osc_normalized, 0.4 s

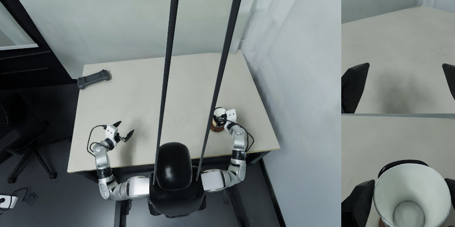R 370 -280 118, 91 25 -33, 25 -97 -2, 75. L 317 221 160, 76 -62 -20, -63 -77 1, 82. Camera -131 16 1049, 49 -2 -87, -8 -100 -2

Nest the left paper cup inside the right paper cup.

[-0.032, -0.012, 0.149, 0.001, 0.015, -0.001, -1.00, 0.000, 0.000, 0.000, 0.000, 0.000, 0.000, -1.00]
